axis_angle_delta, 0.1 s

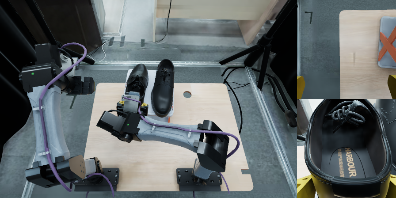R 260 60 224, 89 -12 -43, -13 -99 1, 70. L 281 278 321, 48 0 -88, 0 -100 1, 93. Camera -110 5 892, 51 -1 -86, 0 -100 1

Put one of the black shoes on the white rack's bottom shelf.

right position: -1.1 0.8 4.4; rotation: 0.55 -0.56 0.61 7.9; gripper: 2.9
left position: 0.0 0.0 0.0
